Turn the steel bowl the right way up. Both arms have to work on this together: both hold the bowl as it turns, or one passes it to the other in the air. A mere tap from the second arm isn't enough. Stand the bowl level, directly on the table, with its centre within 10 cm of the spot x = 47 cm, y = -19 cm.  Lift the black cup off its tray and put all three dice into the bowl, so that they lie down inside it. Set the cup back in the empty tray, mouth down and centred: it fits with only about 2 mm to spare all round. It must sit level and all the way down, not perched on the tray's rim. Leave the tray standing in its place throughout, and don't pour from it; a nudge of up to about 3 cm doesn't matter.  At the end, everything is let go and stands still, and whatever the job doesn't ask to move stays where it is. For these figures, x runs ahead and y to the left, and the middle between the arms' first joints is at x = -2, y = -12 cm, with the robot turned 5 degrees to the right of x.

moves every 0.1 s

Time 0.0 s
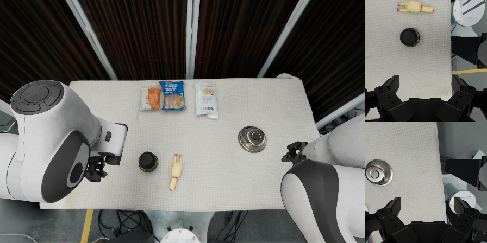C566 R576649269499600497488497401085e562563154 L451650282498600497490497401085e439564166

R501508509500492500500
R503516519500484500500
R504524528500478500500
R505531533499475500500
R506535536499473500500
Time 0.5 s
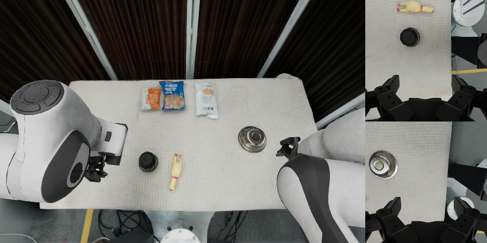C566 R576654275498600499508499400085e564561159 L451650282498600497490497401085e439564166

R507534537498473499500
R507533538499472499500
R507531538499472498500
R507530538499472498500
R508530538499473498500
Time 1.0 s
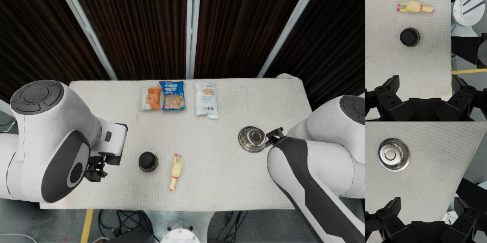C566 R577663285498600499537500407085e568557175 L451650282498600497490497401085e439564166

R508531538499473498500
R508531538499472498500
R508532538500472498500
R507532538500472498500
R507532537500473498500
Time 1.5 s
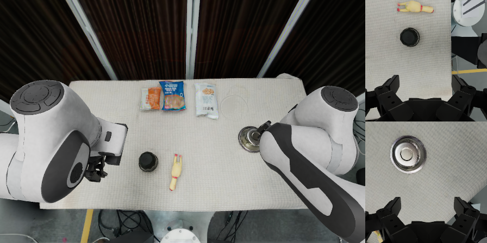C566 R580674298499600499569500427085e569556194 L451650282498600497490497401085e439564166

R506532537500473499500
R506532538500473499500
R505532538500473500500
R504532538500473500500
R503533539500473500500
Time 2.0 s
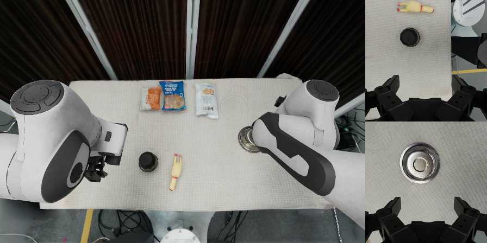C566 R582683308501600500588499452085e569559208 L451650282498600497490497401085e439564166

R503536539500474500500
R503537537500475500500
R502531529500481501500
R500531522500487501500
R499528516500491501500
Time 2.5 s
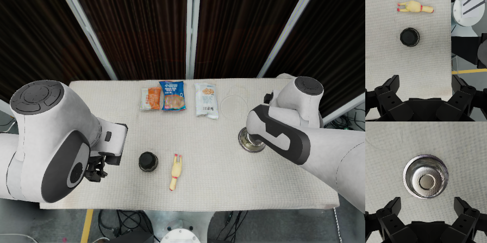C566 R584694318501600499598499478085e568564223 L451650282498600497490497401085e439564166

R499525512500494501500
R499523510500495501500
R500520509501496501500
R500517509501497501500
R500516508501497501500
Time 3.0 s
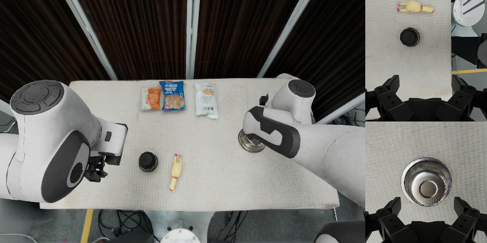C566 R584701321502600499599498484085e568567229 L451650282498600497490497401085e439564166

R500515508501497501500
R499515508501497501500
R499514507501497501500
R499512506
R499509506
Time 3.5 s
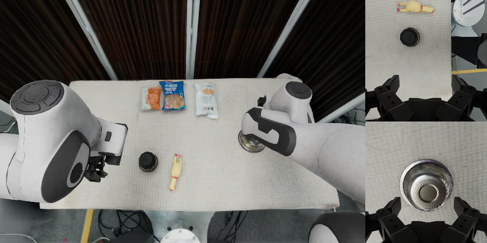C566 R584704321502600499599498487085e568569231 L451650282498600497490497401085e439564166

R499507505
R499505505
R499505505
R499505504
R500505504
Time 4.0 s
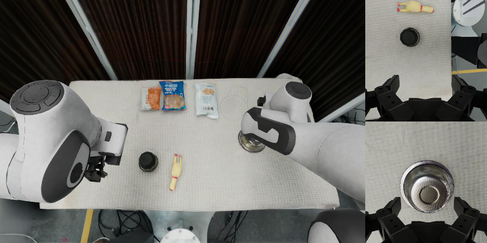C566 R584704322501600500599499487085e568569232 L451650282498600497490497401085e439564166

R500504503
R500503502
hold
hold
hold
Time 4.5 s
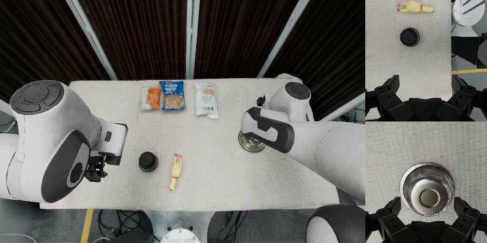C566 R584706323501600500599499488085e569570233 L451650282498600497490497401085e439564166

R500498499
R500498499
R500499498
R500499498
R500499498
R500499498
R500499498
R500499498
R500499498
R500499498
R500499498
R500499498
R500499498
R501505498
R502509497
R503513497
R503514498
R502515500
R501516501
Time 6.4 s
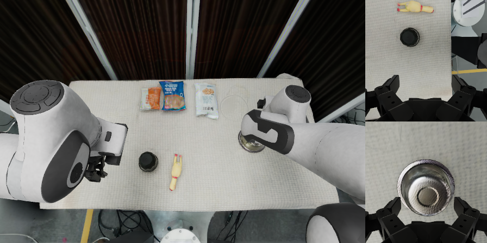C566 R584708321501600500599499487085e569570234 L451650282498600497490497401085e439564166

R501515503
R500516503
R500516503
R500513504
R500511504
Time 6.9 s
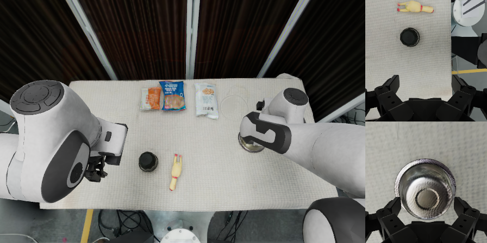C566 R585711321501600500599499487085e569572235 L451650282498600497490497401085e439564166

R500508504
R500507504
R499506504
R499506504
R499506504
R500505504
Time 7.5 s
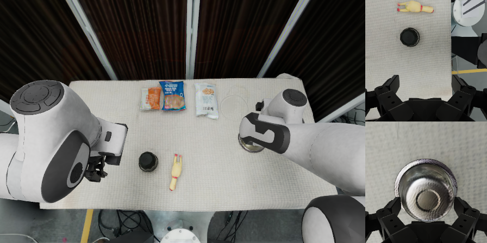C566 R584712321501600500599499487085e569572236 L451650282498600497490497401085e439564166

R501503504
R501501504
R501500503
hold
hold
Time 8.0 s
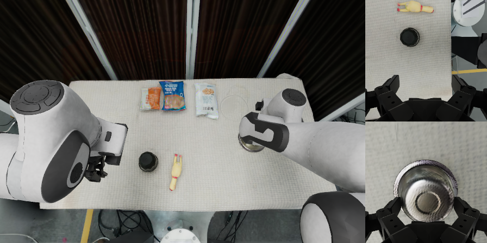C566 R585713322501600500599499487085e569573237 L451650282498600497490497401085e439564166

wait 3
R499499499
hold
R499499499499500500493
R499499499499500500493
R499499499499500500488
R500499498499500500490
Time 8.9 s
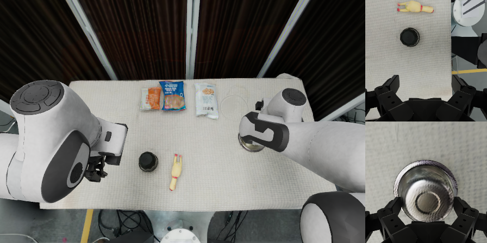C566 R584713322501600500599499488083e569573237 L451650282498600497490497401085e439564166

R500499499500500500490
R500499499500500500490
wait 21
R498484498500500502490 L511504503500499493500
R497469498500500503490 L522508506500499485500
R497469499501500503490 L522508506500499485500
R490462499503500510490 L526513508499499481493
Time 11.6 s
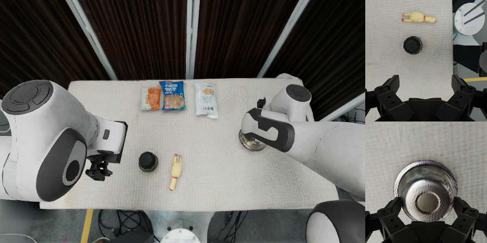C566 R584707322498600499599502487083e570570234 L455650283508600498491499400085e437564166

R483460497504500516490 L531516509499499479493
R477465494505500522490 L537519511499499475490
R476470493505500524490 L539521512499498474500
R476476493506500525490 L540521512498498473494
R476481493506500525490 L540520512498498474500
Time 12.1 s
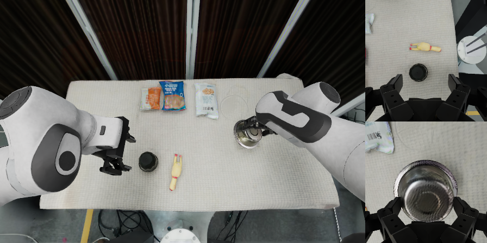C566 R575695321469595505594531488083e573566225 L468654286539592499494502400073e433562172

R475484494505500525490 L539520512499498474493
R475485494505500525490 L539520513499498474500
R475485495505501525490 L538520513499498474493
R475485496506501525490 L537520512499498475500
R476484496506501525490 L537520513499498475494
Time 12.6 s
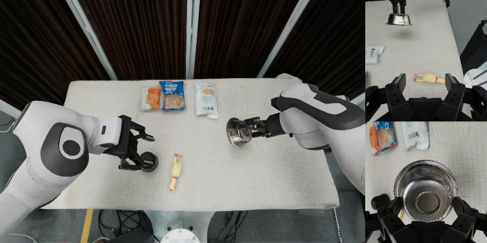C566 R564688318439578511578562491083e576565223 L482658290568573500497503400064e428559184

R476484495505501525490 L537520513499498476500
R476484496505501525490 L536521514499498476493
R476486497505501525490 L536521514499498476500
R476488498505501525490 L536520514498499476493
R476490498505501525490 L536519516499499476500
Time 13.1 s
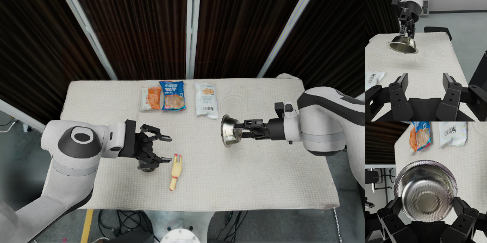C566 R555681316418555516556583496083e578565222 L495662293587549503501503400057e429557198

R476492499505501526490 L535519518499499476494
R477493499505500526490 L535521520499498476500
R477493500504500526490 L536522520499498477494
R478493500504501527490 L537524520499498477500
R478493501504501526490 L541524519500499480494
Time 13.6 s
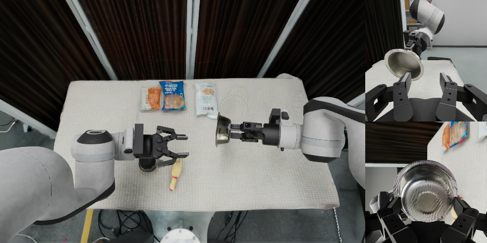C566 R544673313404521518522597503083e583568227 L509665297599514506506501400048e444559222

R479494501504501525490 L543523518500499483500
R485498502503501519490 L537520514500500488500
R492502504501501512490 L535515511500501493500
R498505505500501507490 L530509509500500496500
R501505507500502503490 L526504508
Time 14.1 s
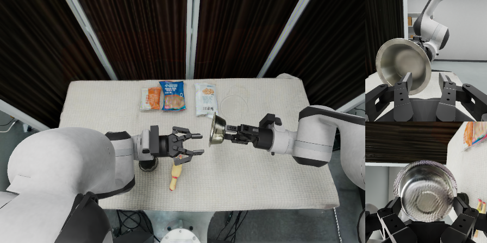C566 R539671311402502518504600506083e586572232 L522670300600501506506499400045e456566237

R503504507 L520501505
R502505507 L517502504
R502505506 L514505504
R502505506 L514506504
R501506505 L514507504
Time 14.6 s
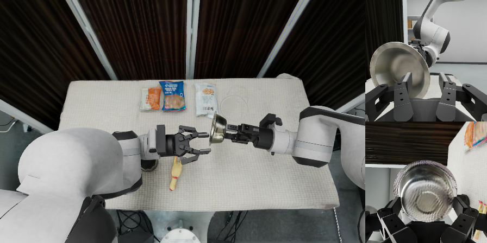C566 R539671312402501520503600506083e587573232 L527669301600498506506500400045e458566237

R501505504 L515508505
R500504504 L515508505
R500502503 L514509505
L511509505
L508509504
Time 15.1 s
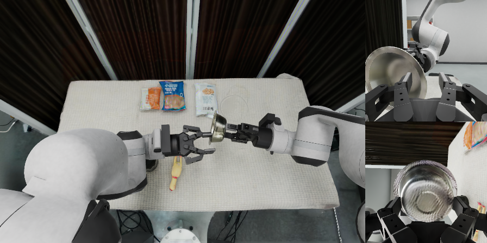C566 R539672314402500520502600506083e588574234 L530669301600498506506500400045e459566237

L506509504
L505509504
L505509504
L505509504
L504508504
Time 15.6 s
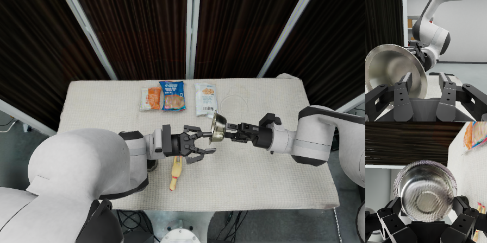C566 R540672314402500520502600507083e588574234 L531670301600499507507500400045e460567237

L503506503
L502503502
hold
hold
R500499498 L499498500
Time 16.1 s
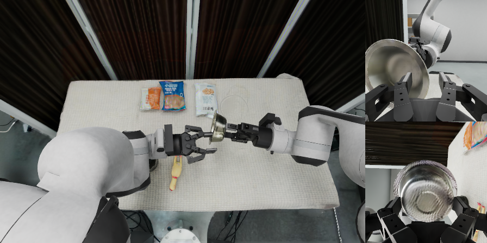C566 R540672314402501520502600507083e588574234 L532672302600500506506500400045e461568238

R500499498 L499498499
R500499498 L499498499
R500499498 L499498499
R500499498 L499498499
R500499498 L499498499
R499500498 L499498499
R499500498 L499498499
R499500498 L499498499
L499498499
L499498499
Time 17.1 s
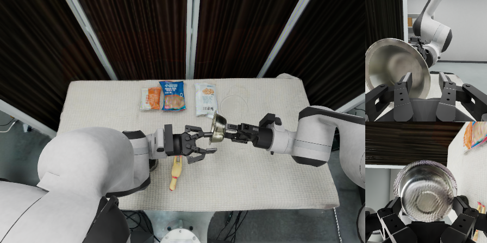C566 R539672313402501520502600506083e588574233 L532671302600500506506500400045e461568238

L499498499
L499498499
L499498499
L499498499
L499498499500500500460
L499499499500500500460
L499499499500500500460
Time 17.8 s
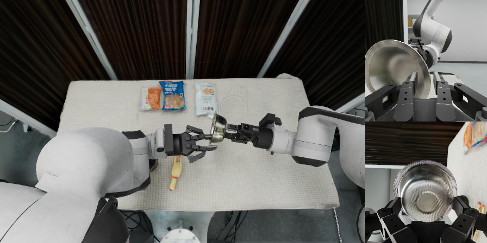C566 R539672313402501520502600506083e588574233 L532671302600500507507500400021e461568238

L499500499500500500473
L499500500501501500486
L501500498501501500487
L501500497501502500488
L501500497501502500488
L501500497
L501500497
L501500497
L501500497
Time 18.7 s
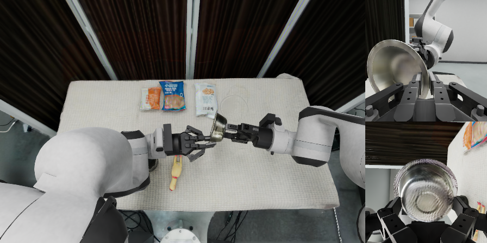C566 R540672313402501520503600506083e588574233 L531671303600500508508499400012e461568238

R500500500500499501514 L501500497
L501500497
L502500497
L502500498
L502500498
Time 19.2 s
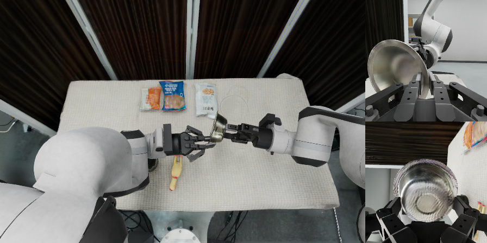C566 R539672313402501520502600506085e588573233 L531671302600500506506500400012e461567238

L502500498
L502500498
L502500498
L502500498
L502500498
R515500499 L502500498
R528500496 L502500498
R539503495497501494500 L500506499502501507490
R548506497495503488500 L497512502504500515490
R544508498494504482492 L495516506506499522490
R535509497493504477492 L494516509507498526490
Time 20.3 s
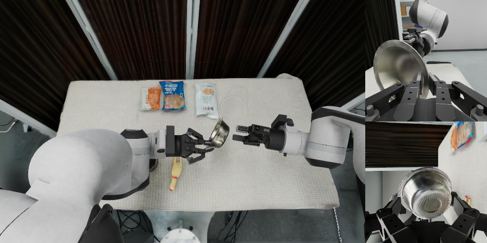C566 R551674312403513522513599500081e588571230 L531676300599514503502505400010e460566235

R524509497492504475488 L493514509507498526490
R516510494492504475495 L492514509506498526490
R512511491492504475491 L491516508505498526490
R512513490491503475495 L491517508504497526490
R513514489491503475491 L491518508504497526490
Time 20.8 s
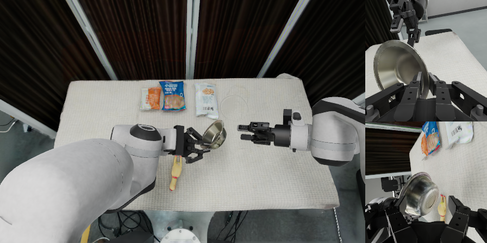C566 R557678313413544523542590488068e580565221 L529683301589546504495517402010e457562226

R514514490491504475495 L492518508504496526490
R515514491491504475491 L492518509505496526490
R515514491491504475500 L493518509505496526490
R514513491491504475492 L492518508505496526490
R514514491491503476500 L492519508505496525490
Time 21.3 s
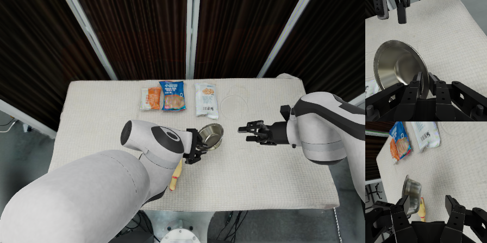C566 R561681313430569522564573476058e574561214 L526689301571570507487523404010e458561223

R514514491491503476492 L492519508505495525490
R514515492491503476495 L491520508505495525490
R514515492491504476491 L491523509505495526490
R514515492491504476495 L490526508505495526490
R514515492491504476491 L489530507506494526490
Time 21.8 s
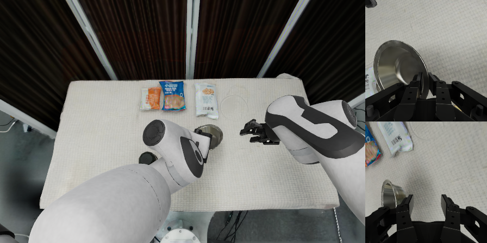C566 R566685312459590514582544463045e570560211 L524694302542590514475527407010e463562221

R515515492491503476500 L488532506506494526490
R515515493491503476492 L486536506507494526490
R515515493491503476500 L485538507508494526490
R515516494491504476492 L487541509507494519490
R515517495491504477495 L490542510506494513490
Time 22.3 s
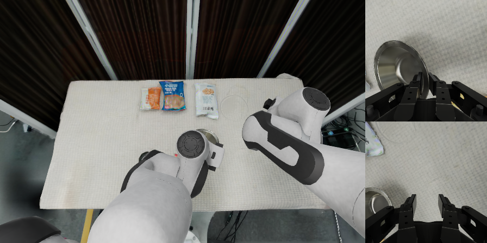C566 R570688311490599504589511455035e568560211 L522705301514597520466524409010e473565221

R511515497494502484495 L492536512505494507490
R509514499496501492500 L493530515503493504490
R508513500496500497500 L495522516503493502490
R510512500497499498500 L495520513501492501490
R510512501497499498500 L493517512501492500490
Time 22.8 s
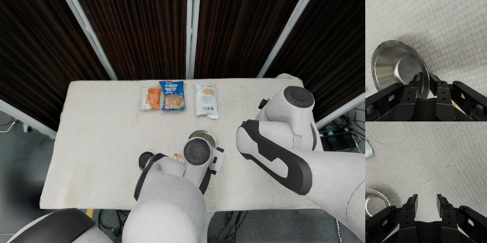C566 R570689310500600502588502453032e568560212 L522712302510597523464525410010e480569222

R509512501497499499500 L493517510500492501490
R507511501497499499500 L493516509500493501524
R505508502 L493515509500493501524
R502504502 L493515509500493501524
L493514510500493501513
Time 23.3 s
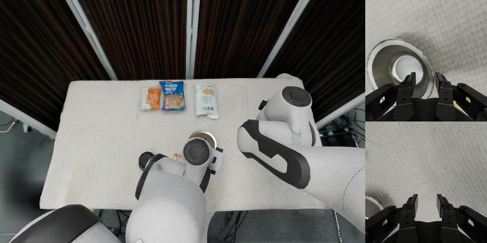C566 R573693310501600500588499453032e569561215 L521714302509597523465525410034e481570224

R500497499 L495510510501494500500
R500496498 L498506508501495500500
R500496497 L501501504501497499500
R500497497 L502498501
R500497497 L502496499
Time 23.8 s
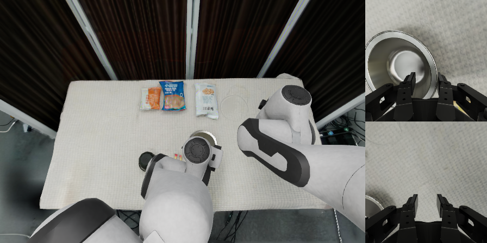C566 R573693311501600499588499453032e569561216 L520717304507597524470525408034e484573225

R500497497 L500496498
R500497497 L499497498
R500497497 L498483494
R500498497 L497469491
R499499497 L496455487
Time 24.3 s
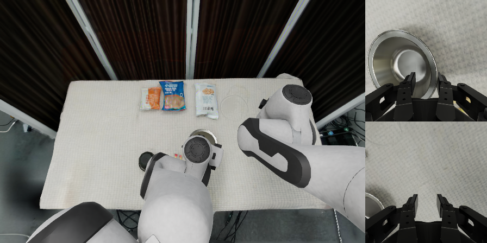C566 R573692311501600499588499453032e569561215 L520713306507596526471527408034e483571223

R499500497 L496447480
R499501497 L496455476497501499500
R499501498 L482464474494501499508
L468474475492501500508
L461481478491501501508
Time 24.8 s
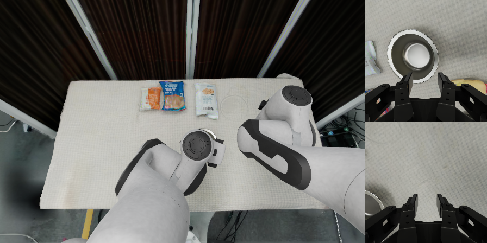C566 R572692310501600499589499454032e569561215 L516697305506596527471527408042e471563215

L456488477490500501512
L455494475488500500512
L454498473488500499511
L467501475489501498500
L466500476490501497512
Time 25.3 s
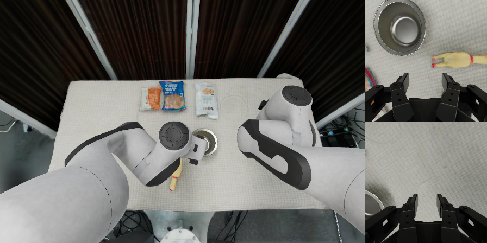C566 R572692310501600499589499454032e569561215 L500694303502598519472519406055e450559219

L463500479490501498511
L456500480490501500511
L466499482491501499500
L466498481492501499512
L465498481492502499511
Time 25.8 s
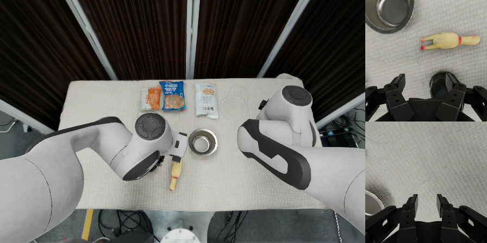C566 R572692310501600499589499454032e569561215 L486694301501599511475511404072e434559219

L463499481492503500511
L467499482492503500500
L473504483493504499508
L479508484494504499507
L483512485495504500507
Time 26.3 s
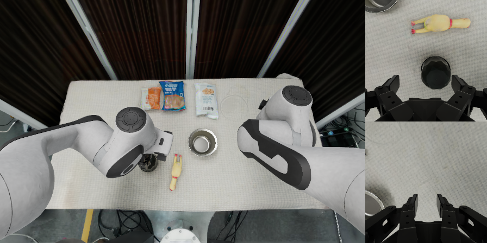C566 R572692310501600500589499454032e569561215 L475694299501600505476505403085e426559218

L485513485496504500500
L488513486496504500500
L490512488497504500500
L491512489497504500500
L492512490497504500500
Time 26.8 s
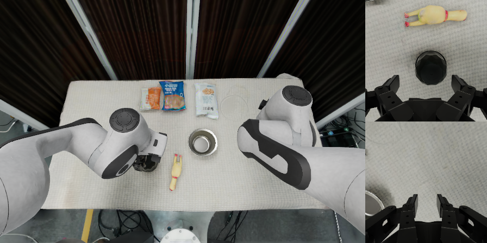C566 R572692310501600500589499454032e569561215 L470696298500600502476502403085e425560218

L492512490497504500500
L495511490498504500500
L498510491498503500500
L500508491498503500500
L500508492498504501500
